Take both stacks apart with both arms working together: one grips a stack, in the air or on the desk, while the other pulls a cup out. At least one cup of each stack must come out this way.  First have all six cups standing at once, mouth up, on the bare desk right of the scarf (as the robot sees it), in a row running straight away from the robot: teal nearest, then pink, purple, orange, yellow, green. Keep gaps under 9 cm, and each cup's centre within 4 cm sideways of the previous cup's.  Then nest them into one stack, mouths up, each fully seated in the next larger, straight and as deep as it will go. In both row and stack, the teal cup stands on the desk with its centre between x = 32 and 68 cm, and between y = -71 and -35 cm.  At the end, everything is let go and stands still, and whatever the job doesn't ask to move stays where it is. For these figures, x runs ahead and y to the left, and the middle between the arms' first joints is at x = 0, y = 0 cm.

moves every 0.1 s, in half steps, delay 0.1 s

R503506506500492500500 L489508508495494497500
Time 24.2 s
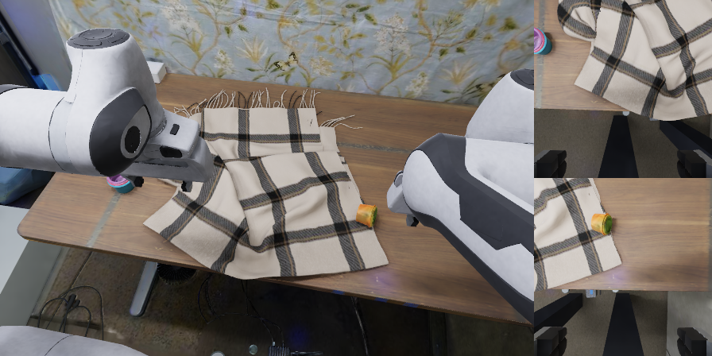C553 R574626322501600497599499484079e556538210 L453625343502600498599498486079e433538230

R503510510500482500500 L476514513493488491500
R507520519500468500500 L457526526486478484500
R510528527500458500500 L440538537481470478500
R513538533498450500500 L434546546476464475500
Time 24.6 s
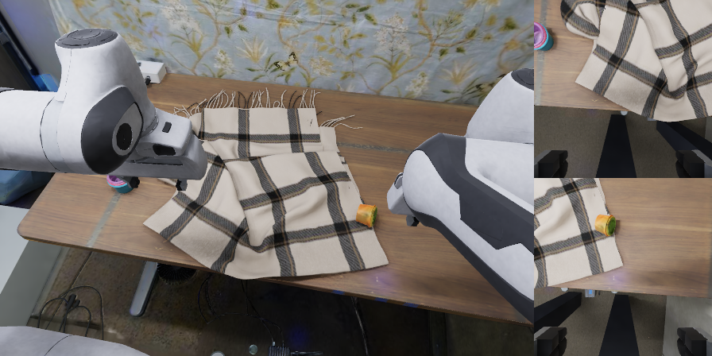C553 R575626323501600499600499492079e557538211 L450626344506600497599494492078e432537232

R515544534498446500500 L431552554472464474500
R515546536496444499500 L431554558472464474500
R515544538496444499500 L431554558472464474500
R515542538495444497500 L431552558472464472500
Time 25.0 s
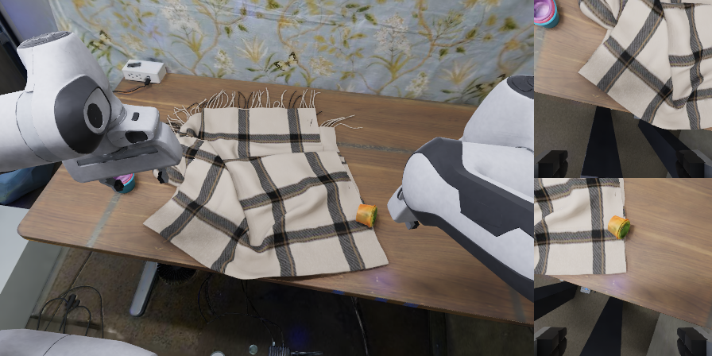C553 R576630327500600500599500517079e560536216 L439632349520597489598482512078e433534244

R516540540497444496500 L431552554472464472500
R516540540497444496500 L429550554472466472500
R516540540497444496500 L428548552472466472500
R516540540495444497500 L429548554472466472500
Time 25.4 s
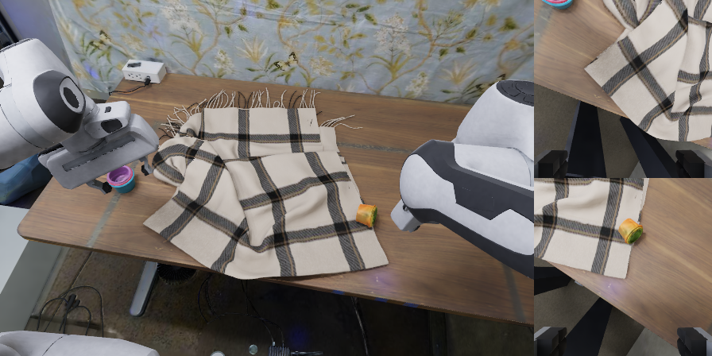C553 R577635331500600501591500542079e563533223 L429638355535592483590472533078e432532261

R516540540495444497500 L429550554472466472500
R518542542497444496500 L429550554472466472500
R518542542497444496500 L427552557474466471500
R518542540497444496500 L427552557474466471500
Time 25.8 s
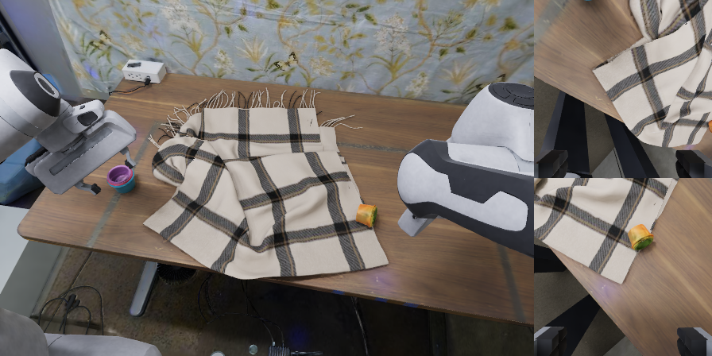C553 R579639336499600501576500565079e565532231 L419644361550584481578466553078e431533279

R518542540497444496500 L425552557476466471500
R516542540497444496500 L425554557476466471500
R516542540497444496500 L425554557476466471500
R516542540497444496500 L425554557476466471500
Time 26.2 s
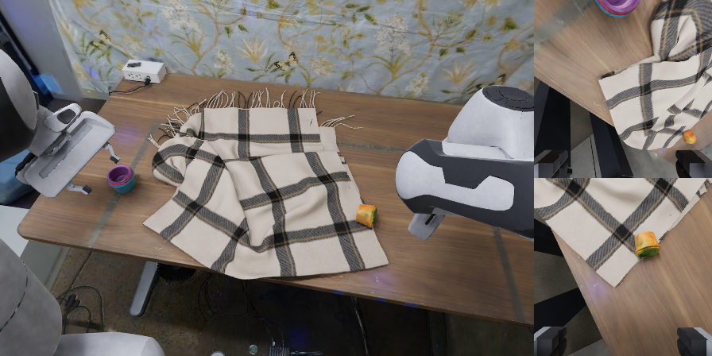C553 R580643340499600501556499583079e567531239 L409650368564575482562464570078e428539296

R516542540497446496500 L425552557476466471500
R515538536498452498500 L425552557474464473500
R513536533498460498500 L425550557472464474500
R508528525498472498500 L425550557472462472500
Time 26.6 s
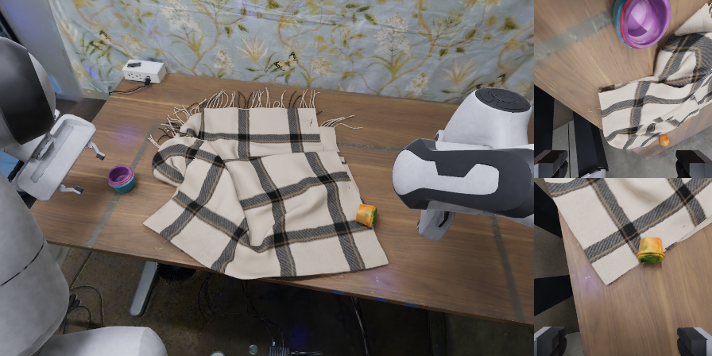C553 R582648345500600501534499594079e567532246 L398656374576564487544465583078e421549310

R502520518498484500500 L425550559474462471500
R500514512498492500500 L429554558474462469500
R499510508 L435558557474462469500
R501510508 L447562554473462467500
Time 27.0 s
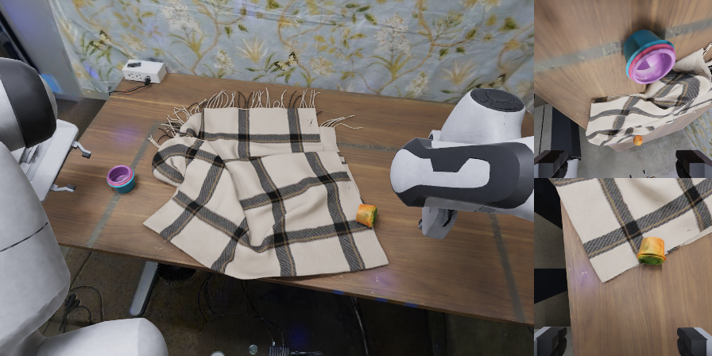C553 R583649346500600501527499596079e567532249 L388662381585553496522471593078e412561319

R501510506 L457566550473462467500
R501510506 L472572546473462467500
R501508506 L481574541474462469500
R499506504 L490554532481472476500
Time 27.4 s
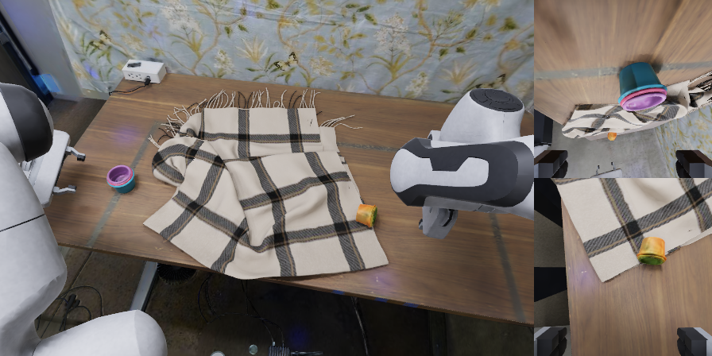C553 R583650347500600500525499597079e567532250 L382672387591541508499482598078e403573324

R499502504 L500548526483476478500
L503538522487478480500
L505534522487480482500
L504532518490482483500
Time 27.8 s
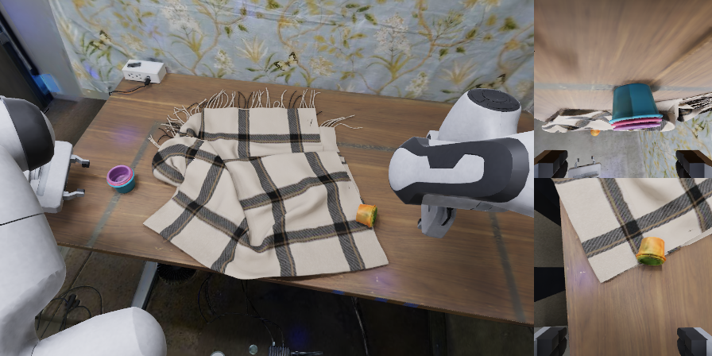C553 R583651347500600500525500597079e567532252 L382679389593534516486491599078e400580326

L502526516492486487500
L500524514492486489500
L500522514492488489500
L502522514492486489500
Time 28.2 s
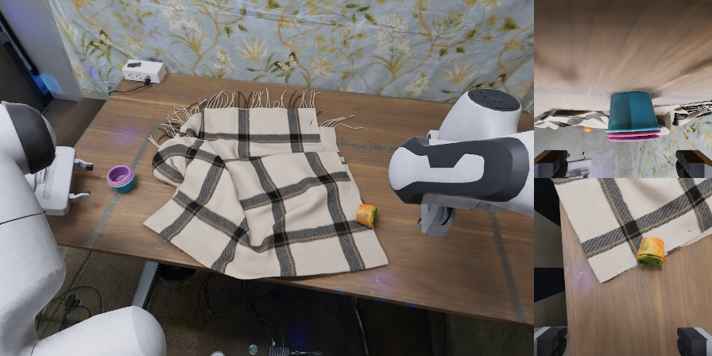C553 R583651348500600500525500597079e567532252 L383682390593530520481495598078e399583327

L502524514492486489500
L504526514493486491500
L502524512495488493500
L501518510497490494500
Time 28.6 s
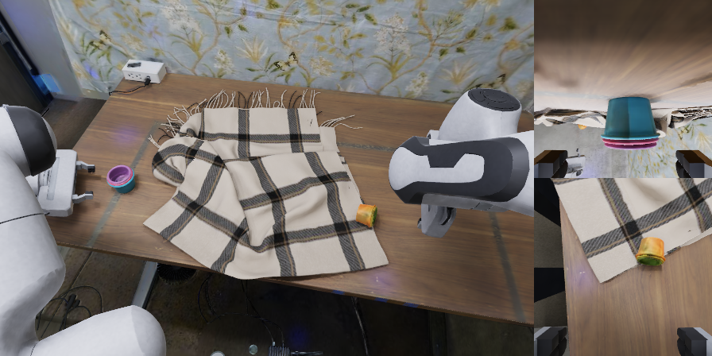C553 R583651348500600500525500597079e567532252 L384685391593528523477498597078e398584327

L499512510497492494500
L497508510497492494500
L497508508497494496500
L497508508497494496500
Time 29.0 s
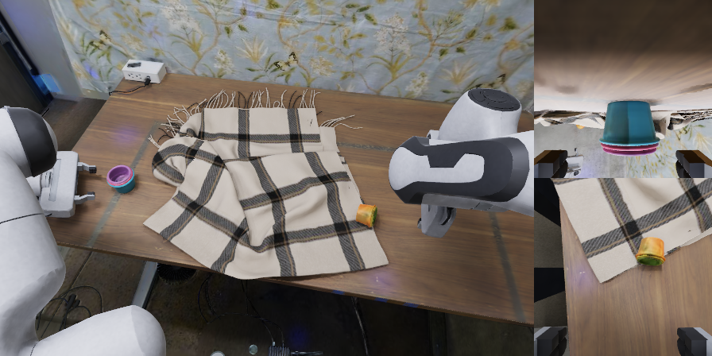C553 R583651348500600500525500597079e567532252 L384686391593527524476499597078e398585327

L497508506497494496500
L499508506
L499506504
hold
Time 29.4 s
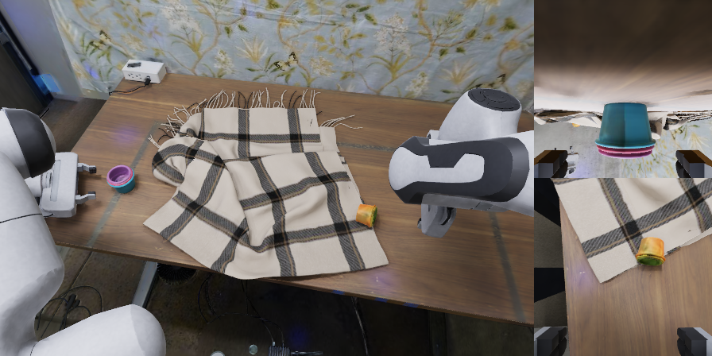C553 R583651348500600500525500597079e567532252 L384686392593526526473501596078e397586327

hold
hold
hold
hold
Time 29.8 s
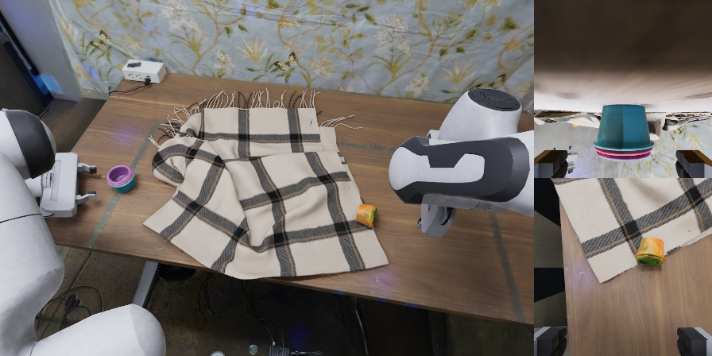C553 R583651348500600500525500597079e567532252 L383687392593526526473501596078e397586327

hold
R499502496
R499502496
R499502496
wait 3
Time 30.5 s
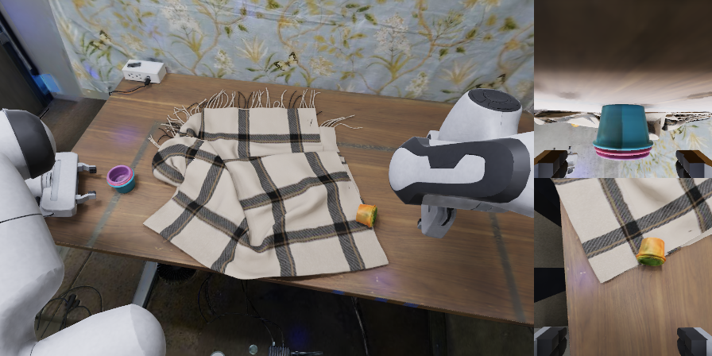C553 R583651347500600500525500597079e567532252 L384687392593526526473501596078e397586327

hold
L519510505
L536522511
L553526517
L559528518
L550520513
L544512508
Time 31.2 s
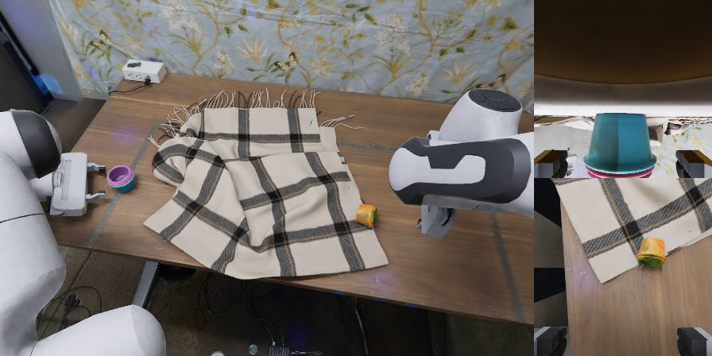C553 R583651347500600500525500597079e567532251 L389690395593525525473501596078e398587329

L537504503
L533500502
L524498499
L524496499
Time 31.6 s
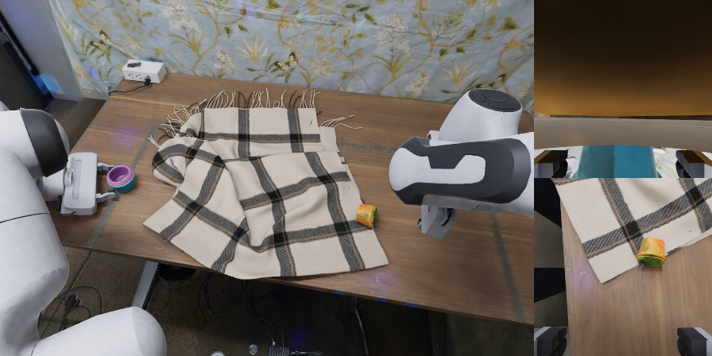C553 R583651347500600500525500597079e567532251 L394692396594525525474502597078e400588330

L524494499
L526494498
L528492500
L528492498
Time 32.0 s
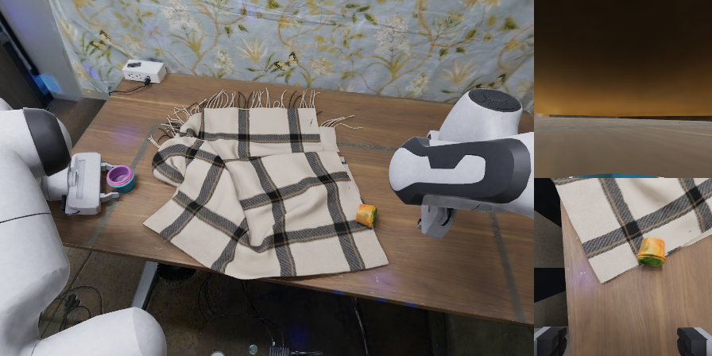C553 R583651347500600500525500597079e567532251 L396692397594525525474502596078e401588330

L524490497
L518488496
L511486494
L509486493
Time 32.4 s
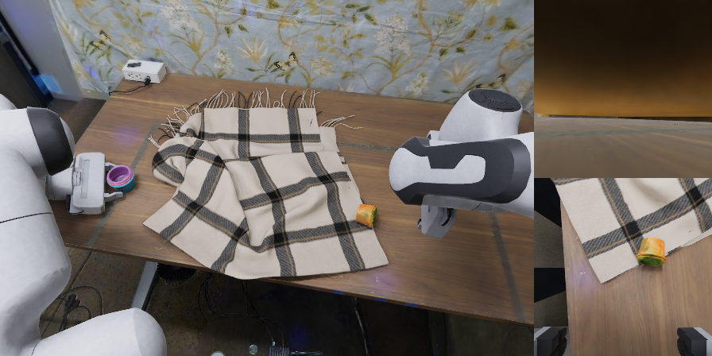C553 R583651347500600500525500597079e567532251 L398693398594525525474502597078e402588331

L509486493
L509486493
L509486493
L509490493
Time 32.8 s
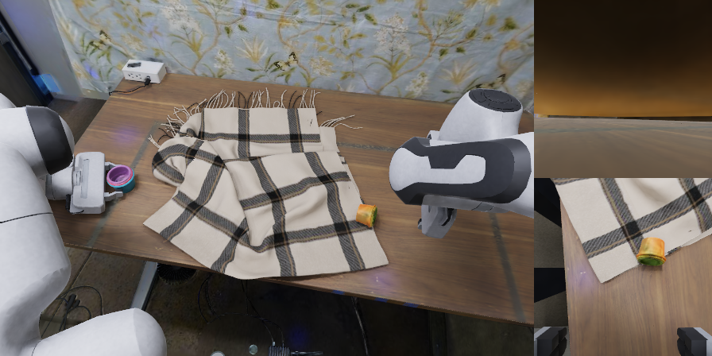C553 R583651347500600500525500597079e567532251 L399692398593525525473502596078e402587331

L507496493
L503500495
L500504498
L496506501
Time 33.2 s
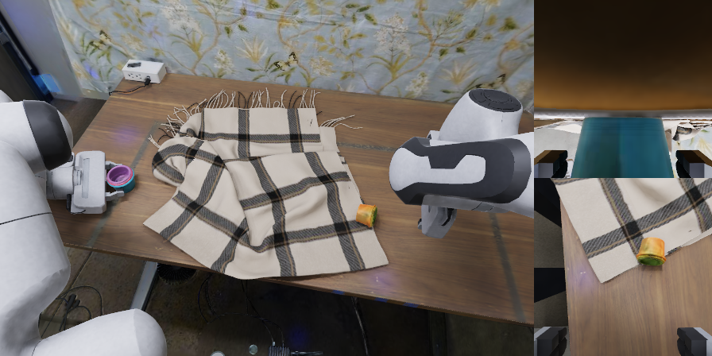C553 R583651347500600500525500597079e567532251 L400691397593526526473501596078e403584330

L494504501
L494504503
L496504503
L496504503
L496504503
L496504503
L498504502
L498504502
L499504504
L499504504
L500504502
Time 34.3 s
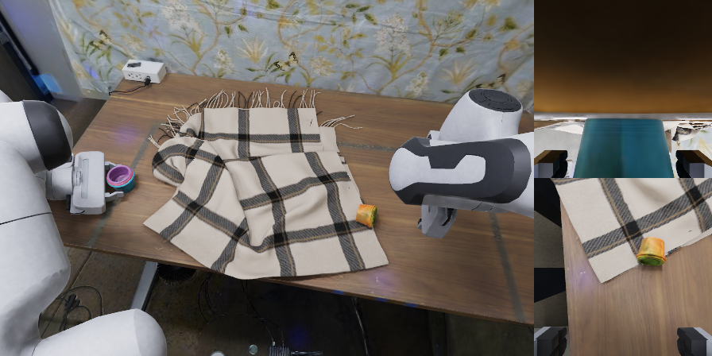C553 R583651347500600500525500597079e567532251 L400691397593526527472501596078e403584330

hold
hold
hold
hold
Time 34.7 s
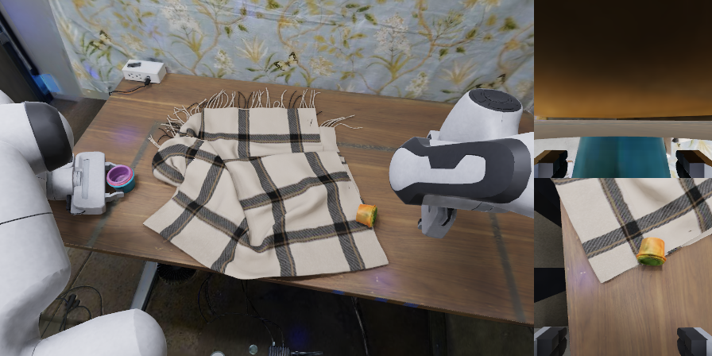C553 R583651347500600500525500597079e567532251 L399692397593526526473501596078e403585330

L500496500
hold
hold
hold
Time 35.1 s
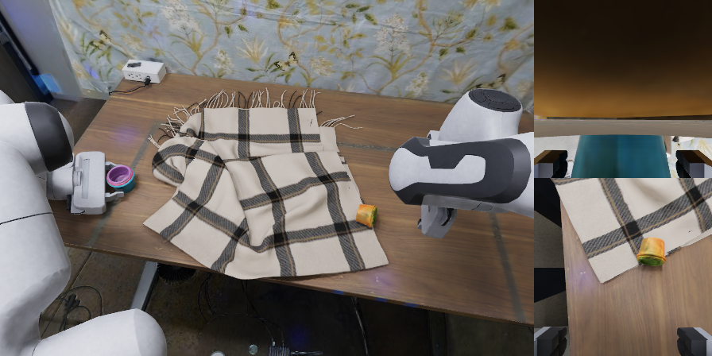C553 R583651347500600500525500597079e567532251 L400691397593526526473501596078e403585330

hold
L500498498500500500495
L500498498500500500495
L500500498500500500495
L500500498500500500491
L500500498500500500491
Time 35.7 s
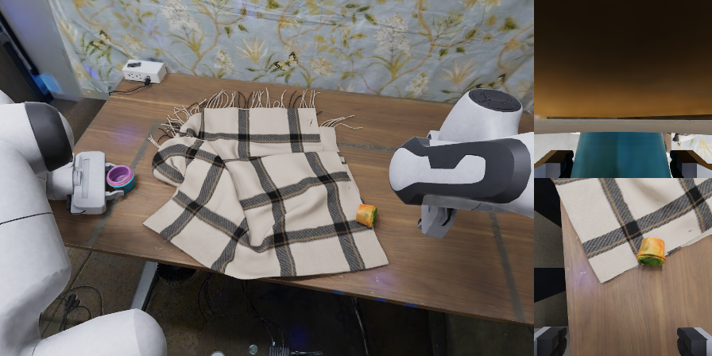C553 R583651347500600500525500597079e567532251 L400691397593526526473501596068e403585330

L500500500500500500491
L500500500500500500491
L500500500500500500495
L500500500500500500495
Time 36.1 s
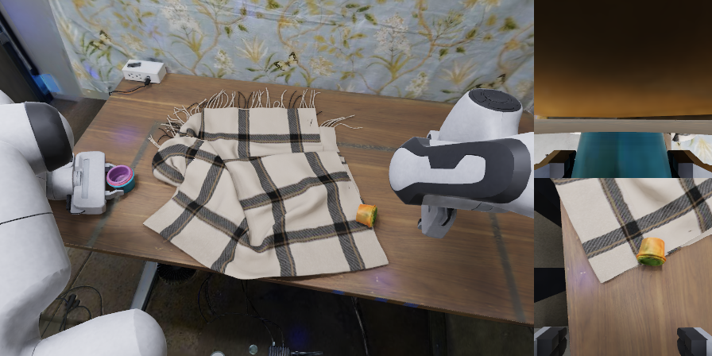C553 R583651347500600500525500597079e567532251 L399691397593526526473501596065e403585330

L500500500500500500495
L500500500500500500506
L500472500500502500500
L500444498500504500500
L500398498500508500500
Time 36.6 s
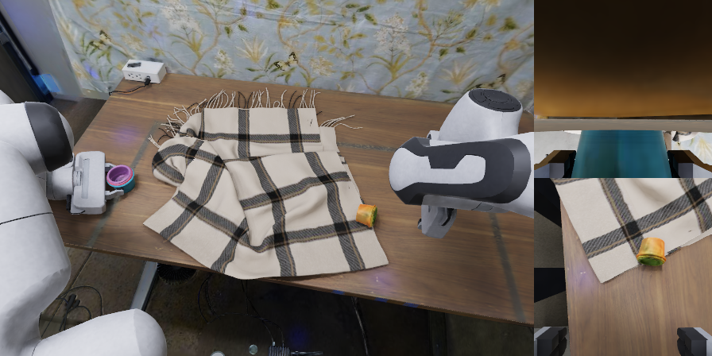C553 R583651347500600500525500597079e567532251 L400691397593525526473500596065e403584330

L500358498498510502500
L524346485497514505500
L550352471495516507500
L581394457495514505500
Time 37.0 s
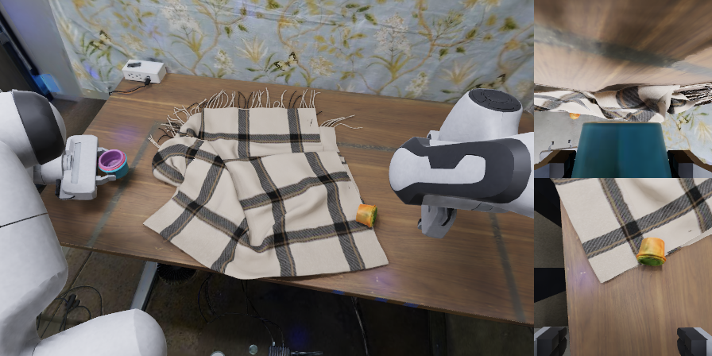C553 R583651347500600500525500597079e567532251 L399675399595523523477498597065e405577327

L600436446493512505500
L609472441493510505500
L607496439493508507500
L605502441495508507500
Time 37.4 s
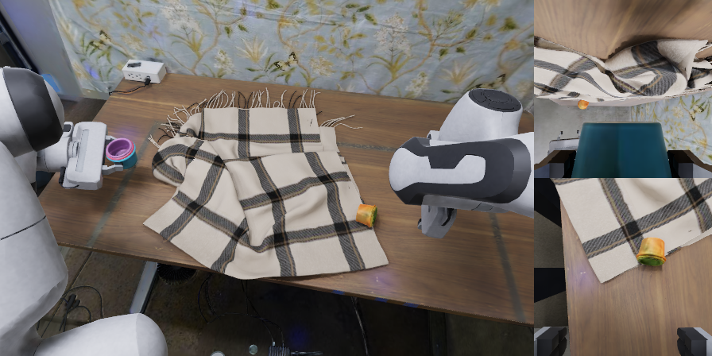C553 R583651347500600500525500597079e567532251 L411664396596523518482499598065e411566323

L603498445499508506500
L602494448499508506500
L600490450501508508500
L600488452501506508500
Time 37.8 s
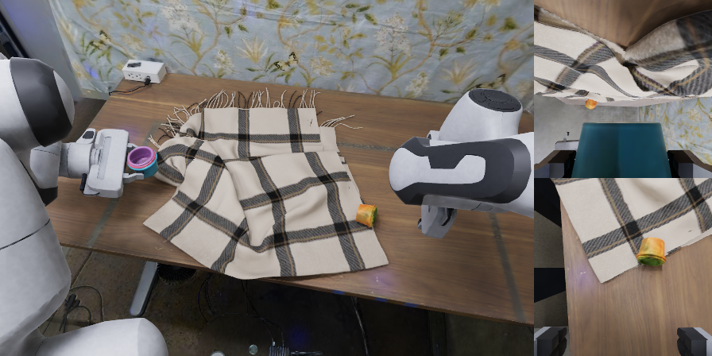C553 R583651347500600500525500597079e567532251 L425666390597523513486502599065e417561322

L600488452503506508500
L601488454503506506500
L601490456503504506500
L601490458503502506500
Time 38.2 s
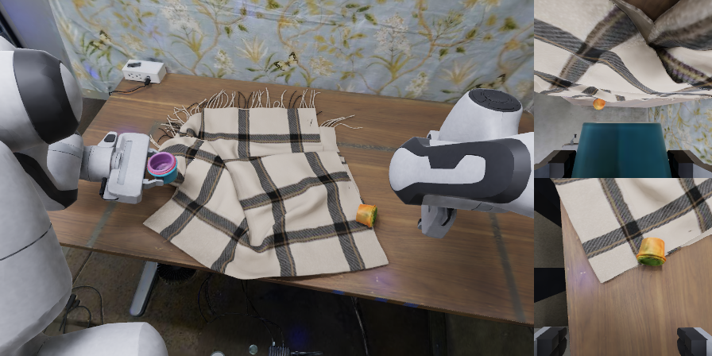C553 R583651347500600500525500597079e567532251 L439666385597524508491502600065e422557319

L601490456503502506500
L601490456503502506500
L601490454503504506500
L599490456503504506500
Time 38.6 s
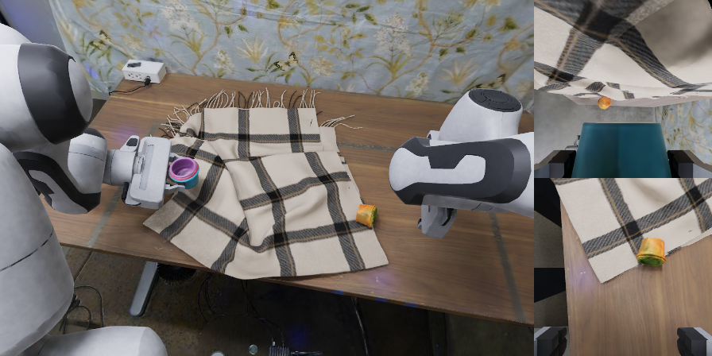C553 R583651347500600500525500597079e567532251 L453666381597523505494502600065e427554318

L599490456503504506500
L599490456503504506500
L597492456503504506500
L597492454503504508500
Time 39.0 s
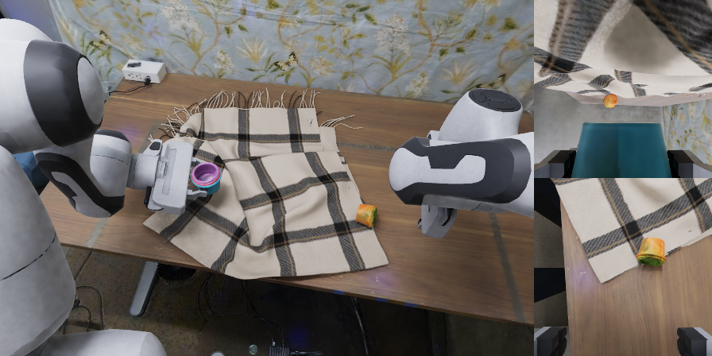C553 R583651347500600500525500597079e567532251 L467666377597523501498502600065e432552316

L595492455505504507500
L595492455505504507500
L595490457503504506500
L595492457503504506500
